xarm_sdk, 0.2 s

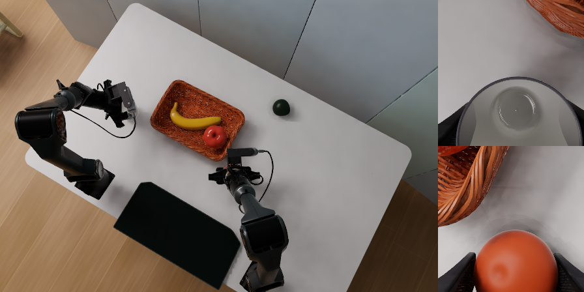R 239 -66 31, 20 19 -96, 53 -84 -6, 63. L 251 351 71, 32 -29 -90, -66 -75 0, 66. Camera 34 -137 1391, 19 11 -98, 50 -86 0
right.set_servo_cartesian([239.0, -66.0, 30.8, -176.4, -15.6, 31.4])
right.set_gripper_position(535)
left.set_servo_cartesian([251.1, 350.6, 71.0, 179.7, -25.6, -41.0])
left.set_gripper_position(561)

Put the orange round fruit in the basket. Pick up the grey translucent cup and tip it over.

right.set_servo_cartesian([238.2, -66.6, 32.9, -176.5, -15.5, 31.4])
right.set_gripper_position(492)
left.set_servo_cartesian([251.0, 350.3, 71.3, 179.7, -25.6, -41.0])
left.set_gripper_position(509)
